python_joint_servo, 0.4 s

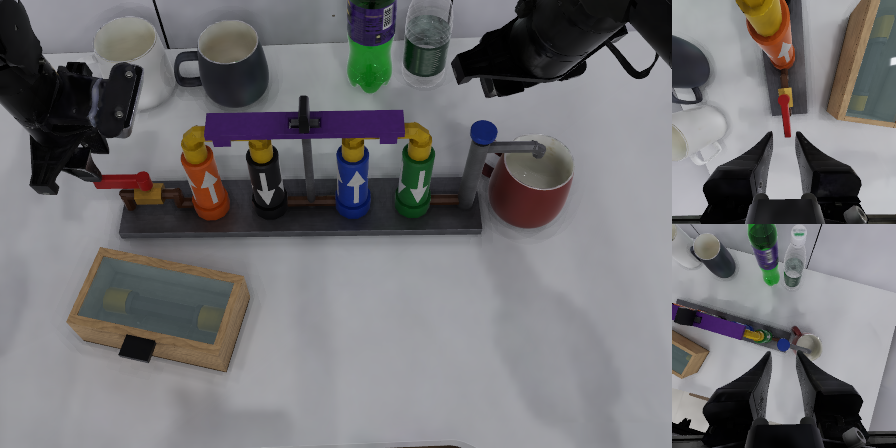R joints 23 102 -94 -1 63 2, 410 -153 249, 38 13 -92, 33 -94 0, 30. L joints -3 112 -84 -5 59 96, 411 275 112, 11 -9 -99, -99 8 -12, 27. Camera -23 -13 719, 50 3 -86, 2 -100 -2
right.servo_j([0.399, 1.779, -1.643, -0.024, 1.104, 0.031])
right.gripper.move(0.030)
left.servo_j([-0.046, 1.949, -1.471, -0.093, 1.021, 1.676])
left.gripper.move(0.027)

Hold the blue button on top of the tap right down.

right.servo_j([0.397, 1.758, -1.630, -0.017, 1.103, 0.026])
left.gripper.move(0.028)
